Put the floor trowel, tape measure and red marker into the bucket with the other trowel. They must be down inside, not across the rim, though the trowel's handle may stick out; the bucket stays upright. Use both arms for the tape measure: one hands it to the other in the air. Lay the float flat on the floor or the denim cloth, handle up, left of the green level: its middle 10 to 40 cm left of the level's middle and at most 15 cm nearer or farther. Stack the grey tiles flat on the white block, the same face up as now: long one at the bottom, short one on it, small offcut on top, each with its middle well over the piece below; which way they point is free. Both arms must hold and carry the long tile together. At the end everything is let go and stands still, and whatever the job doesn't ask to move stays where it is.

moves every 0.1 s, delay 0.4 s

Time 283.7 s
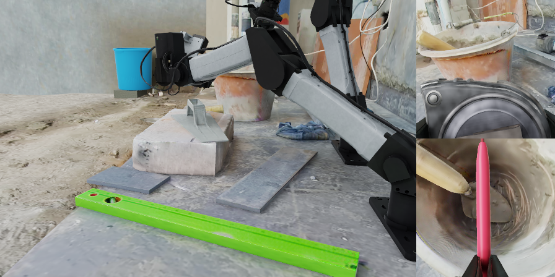C516 R541504585474586545587500550007 L500525522552503585584515448067

R506485497504501502493 L506481499506503506490
R506485497504501502493 L506482499506503506490
R506485497503501502493 L506484498504503504490
R506485497503501502493 L506486498502503503490
R506485498504501502493 L506486498503503503490
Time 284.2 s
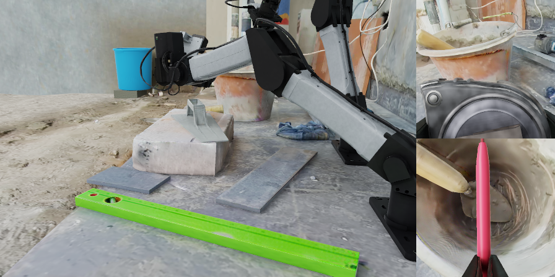C516 R541504585474586545587500550007 L500524522552503585584515448067

R506485498504501502493 L507484499504503504490
R506486498503501502493 L507484498504503505490
R506486498503501502493 L506486498503503503490
R506485498504501502493 L506486498503503504490
R506485498504501502493 L507486498503503504490
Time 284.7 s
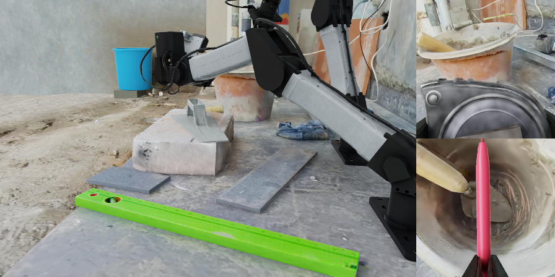C516 R541504584474586545587500550007 L500524522552502585584517448067

R506486498503501502493 L506486498503503504490
R506486498503501502493 L506484498504503505490
R506485498504501502493 L506484499504503505490
R506485498504501502493 L506484498504503505490
R506486498503501502493 L506483498504503505490
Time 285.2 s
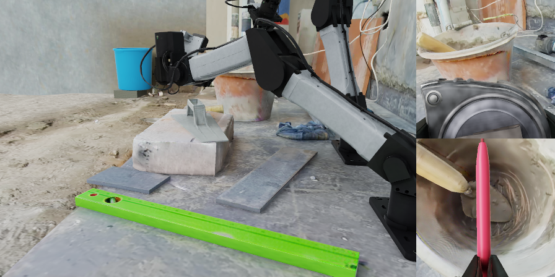C516 R541504584474586545587500550007 L500524522552502585584516448067

R506486498503501502493 L506483498504503505490
R506485498504501502493 L506483499505503505490
R506485498504501502493 L506482499505503506490
R506486498503501502493 L506483498504503505490
R506486498503501502493 L506484498504503504490
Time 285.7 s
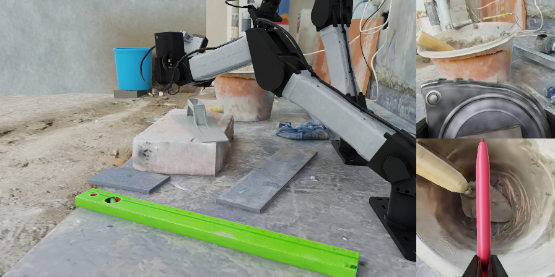C516 R541504584474586545587500550007 L500524522552503585584515448067

R506485498504501502493 L506482499505503505490
R506486498503501502493 L506484498504503504490
R506486498503501502493 L506486498503503503490
R506485498504501502493 L506486498503503504490
R505485504506499500493 L506486498503503503490
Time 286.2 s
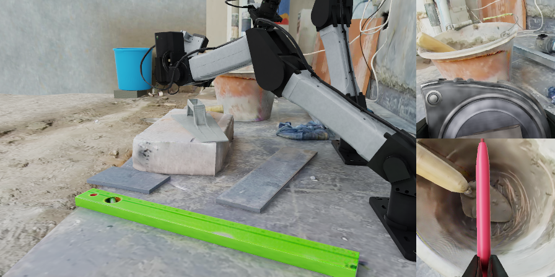C516 R541504584474586545587500550007 L500524522552502585584517448067

R505485511507497498493 L507486498503503504490
R505498518506494494493 L506485498503503504490
R505513523503493491493 L506485498503503504490
R504529526499492488493 L506484498504503505490
R503521521500493491493 L507483499505503505490
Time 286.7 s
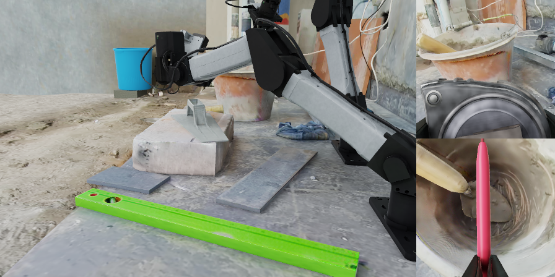C516 R541504585474585545587499550007 L500524522552502585584517448067

R503519520501493491493 L507483499505503505490
R504518521501492490493 L506484498504503504490
R505525525500491488493 L506487498502503503490
R505520520500493491493 L507487498502503503490
R507522517499492490493 L506485498503503504490
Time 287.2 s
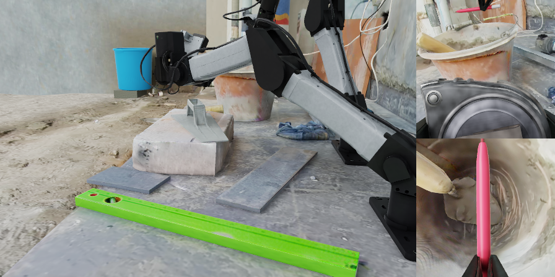C516 R542513591481589541582492556007 L500524522552502585584517448067

R507521518500492490493 L506483498505503505490
R507528521499491488493 L506483498505503505490
R507522517499493491493 L506485498504503504490
R508522518500492490493 L506487498502503503490
R509520520501491490493 L506487498502503503490
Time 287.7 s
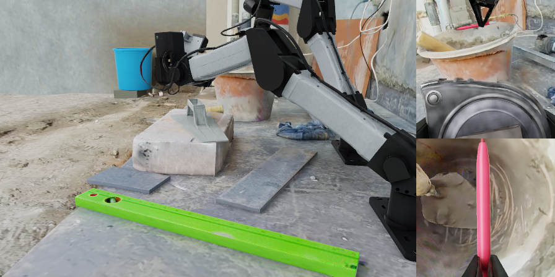C516 R542524598488592537576484563007 L500524522552502585584516448067

R509525524501490488493 L506486498503503504490
R510533523499490487493 L506483498505503506490
R510536520498490487493 L506483499505503505490
R510530517499491489493 L506484498504503505490
R509522515501492492493 L507485499503503504490
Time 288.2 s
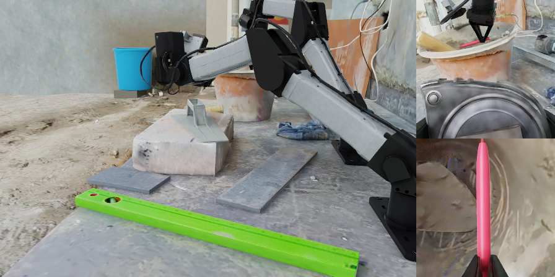C516 R543537603498595532567478571007 L500524522552502585584515448067

R508517511501494494493 L506485498503503504490
R509517505499495495493 L506483498505503506490
R508517503498497496493 L506483499505503506490
R508516503498497496493 L506483498505503505490
R507513503499498497493 L506483498505503505490
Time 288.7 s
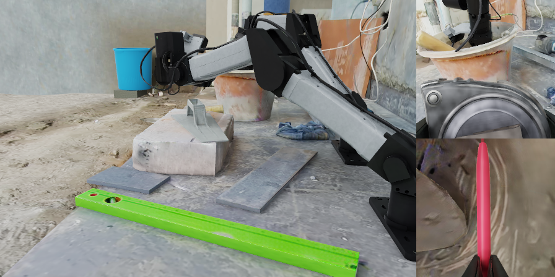C516 R545552609507595529556472578007 L500524522552502585584515448067

R507514503498498497493 L506485498504503504490
R507513502498499498493 L506486498502503503490
R507512503 L506487498502503503490
R507513502 L506485498504503504490
R507510501 L506483498505503506490
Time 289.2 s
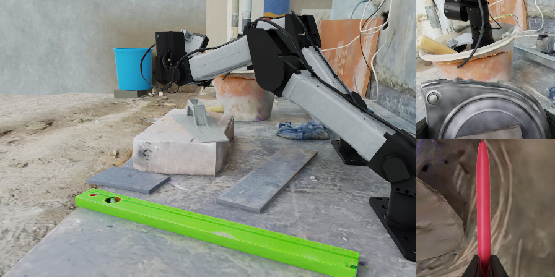C516 R546557609510595528553471580007 L500523522552502585584518448067

R506505501 L507485498504503504490
R505500502 L507486498503503504490
R505497503 L506486498503503504490
R504496503 L507486498503503503490
R504496503 L506484498504503505490
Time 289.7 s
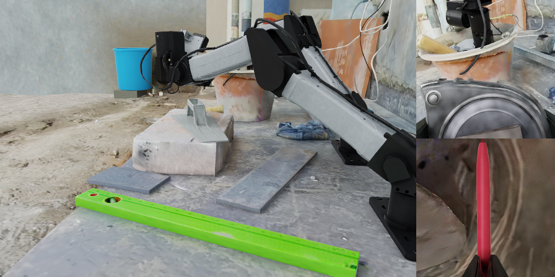C516 R547562609511596527552472580007 L500524522552502585584517448067

R504496503 L506485498503503504490
R504496503 L506485498503503504490
R504496503 L506483499505503505490
R504496503 L506483498505503505490
R504496503 L506484498504503505490
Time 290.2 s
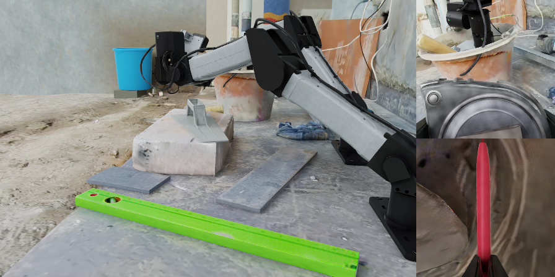C516 R547562609511596526552472581007 L500524522552502585584516448067

R504496503 L506486498502503503490
R504496503 L506485498503503504490
R503496503 L506483498505503505490
R501496502 L506483498505503506490
R500496501 L506484498504503504490
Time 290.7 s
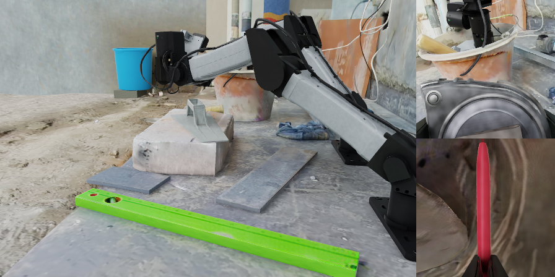C516 R547562609511596526552472581007 L500524522552502585584516448067

R499496501 L507485498503503504490
R499496501 L506485498503503504490
R499496501 L506485498503503504490
R499496501 L506483498504503505490
R499496501 L506483499505503505490
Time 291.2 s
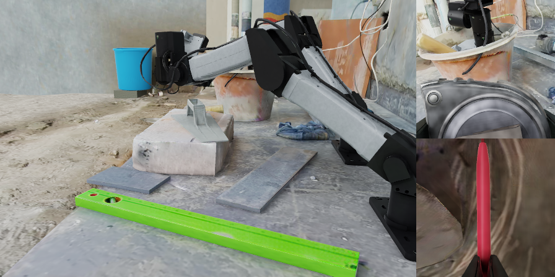C516 R548562610511596526552472581007 L500524522552502585584517448067

R499496501 L506482499505503505490
R499496501 L506484498504503505490
R499496501 L506485498503503504490
R499497501 L506485498503503504490
R499497501 L506484498504503505490
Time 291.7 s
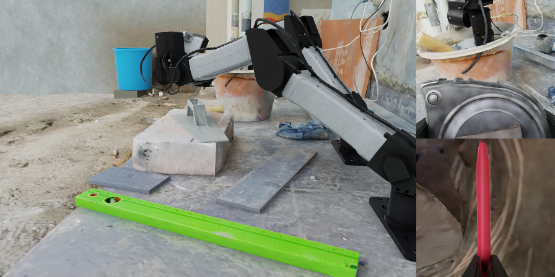C516 R548562610511596526552472581007 L500524522552502585584517448067

R499497501 L506483498505503505490
R499496501 L506483499505503505490
R499497501 L506484498504503504490
R499497501 L506486498502503503490
R499497501 L506486498503503503490
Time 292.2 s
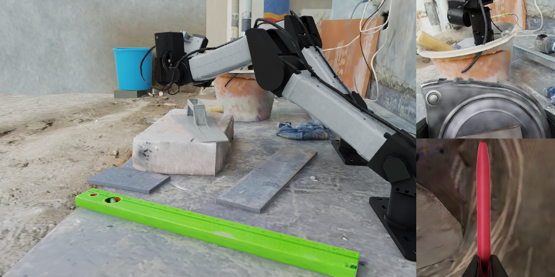C516 R548562610511596526552472581007 L500524522552502585584516448067

R499496501 L506485498504503504490
R499497501 L506484498504503505490
R499497501 L507487498502503503490
R499496501 L506486498503503504490
R499497501 L506484498504503505490
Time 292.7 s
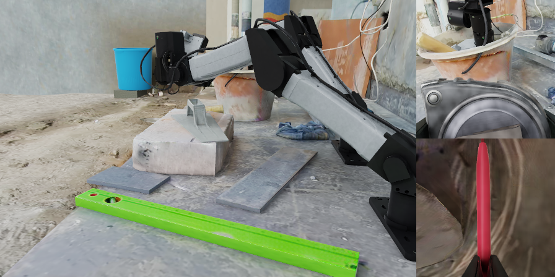C516 R548562610511596526552472581007 L500524522552502585584517448067

R499497501 L506484498504503505490
R499499501 L507484499504503505490
R499501501 L506484498504503505490
R499505500 L506483498504503505490
R500508498 L506483498504503505490
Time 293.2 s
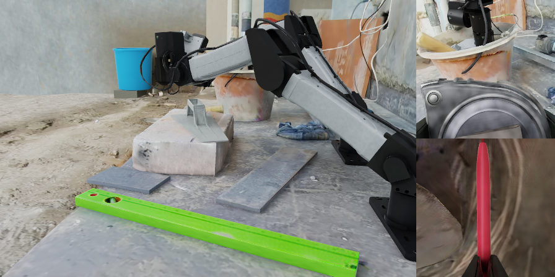C516 R548562610511596526552472581007 L500524522552502585584516448067

R501509496 L506483498505503505490
R501507495 L506482499505503505490
R501506496 L506484498504503504490
R501503496 L506486498503503503490
R501499497 L506486498503503504490
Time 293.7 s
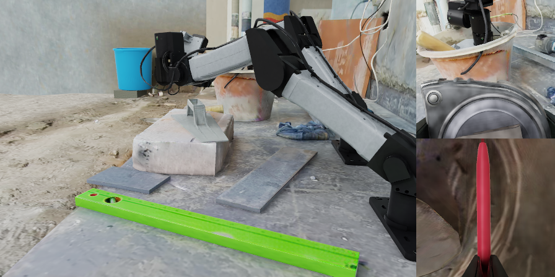C516 R548564611511596528552471580007 L500524522552502585584516448067

R500498497 L507486498503503504490
R500498497 L506486498503503504490
R500497497 L506484498504503504490
R500497497 L506484498504503504490
R500497497 L506485498503503504490
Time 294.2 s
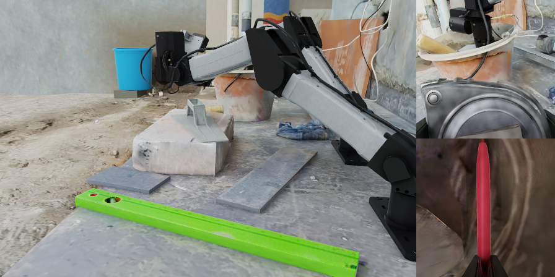C516 R548567610511596527552471581007 L500524522552502585584517448067

R500497497 L506486498503503503490
R500497497 L506485498504503504490
R500497497 L506485498504503505490
R500496498 L506487498502503503490
R500495499 L506486498503503504490
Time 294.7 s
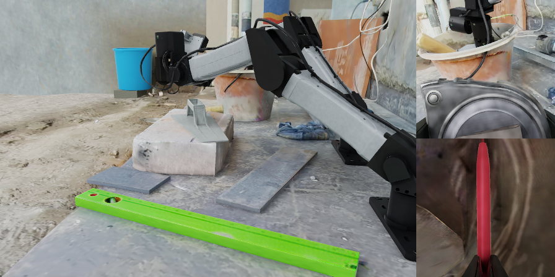C516 R548567610511596527552471581007 L500524522552502585584516448067

R500495499 L506484498504503505490
R500495499 L506484498504503505490
R500495499 L506484498504503505490
R500495499 L506484498504503505490
R500496499 L506483498504503505490
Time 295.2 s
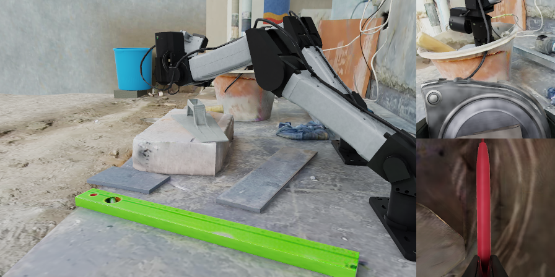C516 R548567610511596526552472581007 L500524522552502585584515448067

R500498499 L506483498504503505490
L506483498505503506490
L506482499505503506490
L506483499505503506490
L506482498505503506490
L506482498505503506490
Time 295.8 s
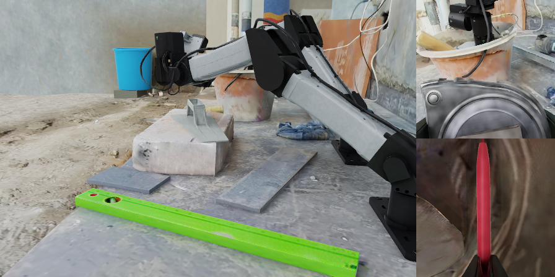C516 R548566610511596527552471581007 L500524522552503585584515448067

L506482499505503505490
L506482499505503505490
L506484498504503505490
L506485498503503504490
L506485498503503504490
L506483498504503505490
L506483499505503505490
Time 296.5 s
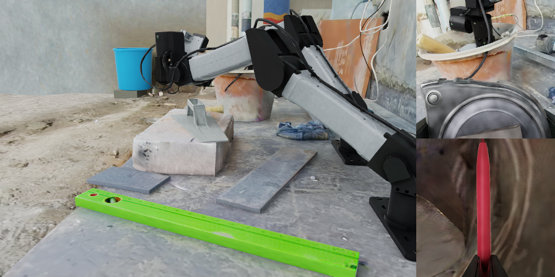C516 R548566610511596527552471581007 L500524522552502585584517448067

L506482499505503506490
L506483498504503505490
L506484498504503504490
L506483499505503505490
L506484498504503504490
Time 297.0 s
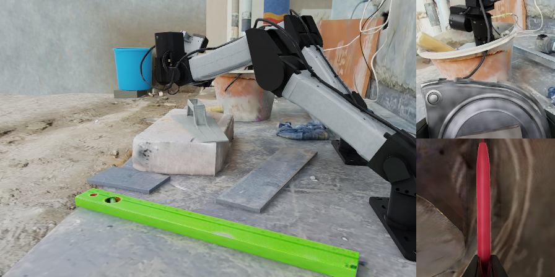C516 R548566610511596527552471581007 L500524522552502585584516448067

L506486498502503503490
L506486498503503503490
L506484498504503505490
L507484499504503505490
L506485498503503504490
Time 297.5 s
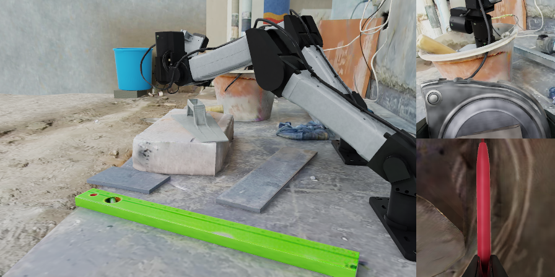C516 R548566610511596527552471581007 L500524522552502585584517448067

L506484498504503505490
L506483498504503505490
L506483498504503505490
R499496502502499500518 L506483498505503505490
R498492504503499501518 L506482499505503506490
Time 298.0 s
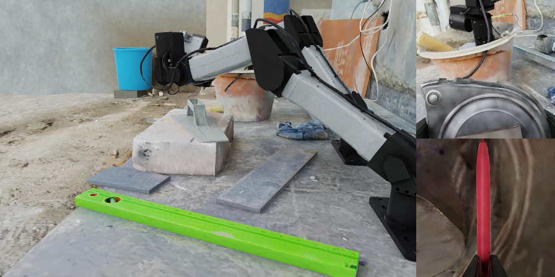C516 R548566610511596527552471581007 L500524522552502585584515448067

R498488503502500501513 L506484498504503504490
R498486503 L506484498503503504490
R496476500 L507484499504503504490
R493465499501500503500 L506484498504503504490
R489458488500501507500 L506484498504503505490
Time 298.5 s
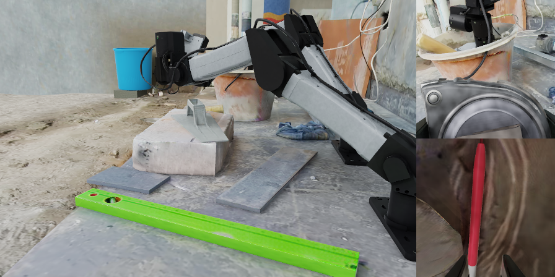C516 R548565610510595528551470580024 L500524522552502585584517448067

R482452478499501511500 L506486498503503503490
R475452465497502514500 L506485498503503504490
R468451458496502517500 L506485498503503504490
R465451454496502520500 L506485498503503504490
R466454452494503521500 L506483498505503505490
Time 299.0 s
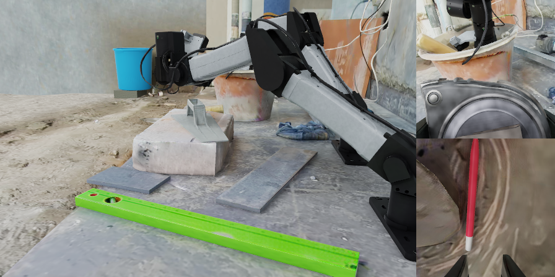C516 R549554607510596527552472581024 L500524522552502585584517448067

R469460449492503520500 L506482498505503505490
R469464447490502520500 L506484498504503505490
R470474449489501518500 L506486498502503503490
R471481452488501516500 L506485498503503504490
R473487454487500513500 L506483498505503505490
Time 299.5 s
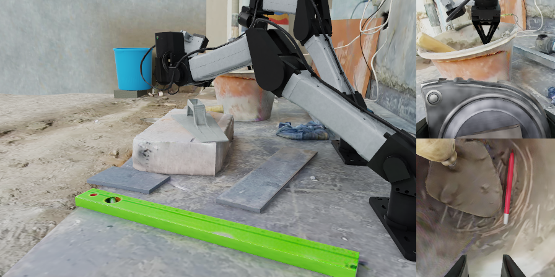C516 R540532592492596526557483581024 L500524522552502585584517448067

R480496467488501509500 L506482498505503506490
R479497467488500508500 L506484498504503505490
R479498462487499508500 L506485498503503504490
R475495454486498509500 L506483498504503505490
R480495465489499508500 L506483498504503505490
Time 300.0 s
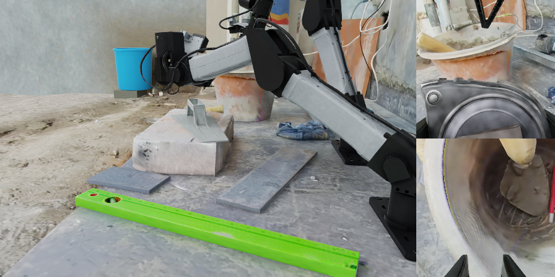C516 R532519575473594519558500582024 L500524522552502585584517448067

R481494465488499508500 L506482498505503505490
R480496461486499507500 L506482498505503505490
R476496454484497507500 L506484498504503504490
R480498464487498506500 L506486498502503503490
R482495464487498507500 L506486498503503504490
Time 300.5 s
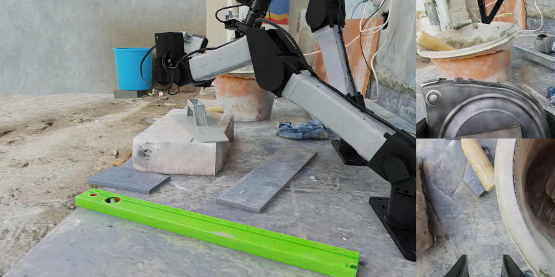C516 R526516563465593510555512582024 L500524522552502585584516448067

R482493461486497507500 L506484498504503505490
R478490454484496508500 L506483498505503506490
R483493464487497506500 L506483498505503505490
R484494464486497506500 L506483498505503505490
R485495464486497505500 L506484498504503504490
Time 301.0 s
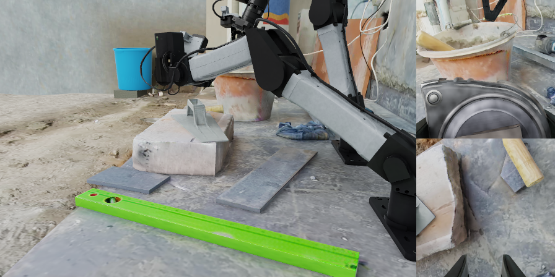C516 R520513551458591499551525582024 L500524522552502585584515448067

R484495462486496505500 L507486498502503503490
R486495465487496505500 L506486498502503503490
R489496472489497504500 L506485498503503504490
R488500477490498502500 L506482498505503506490
R487504481491499501500 L506482498505503506490
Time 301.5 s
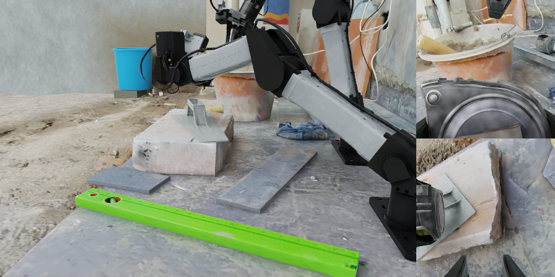C516 R515509539451586488544537582024 L500524522552502585584517448067

R487506483491499500500 L506483498505503506490
R488506485492499500500 L506483498505503506490
R489505486493499500500 L506483498505503506490
R489506487493499500500 L506483498505503506490
R489506487493499500500 L506483498505503506490
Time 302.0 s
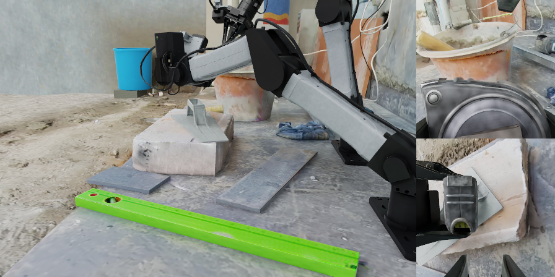C516 R512508531449584480540544581024 L500524522552502585584515448067

R490505488493499500500 L506483499504503505490
R492504490493499500500 L505483499504502504490
R493503492494500500500 L504486499503502503490
R494504493494500500500 L503490499
R494504493495500500500 L502491500
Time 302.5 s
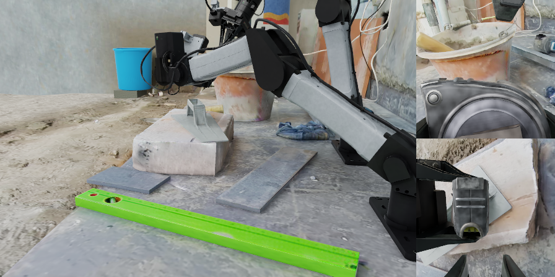C516 R510509528449583477539546580024 L500524522553502585583517447067

R494503493495499500500 L501491500
R494502493495499501500 L501491500
R494501493495499501500 L501494500
R494501493495499500500 L501494500
R494502493495499500500 L501495500
